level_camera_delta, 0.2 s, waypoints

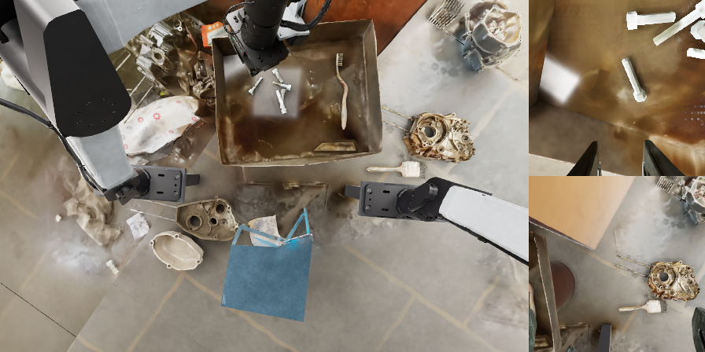R 377 242 206, 4 90 43, 100 0 -8, 98. L -40 469 223, -22 97 -9, 53 4 -85, 28. Camera 933, -3 100 0, 100 3 0

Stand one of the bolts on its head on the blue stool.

L510509499499502497499
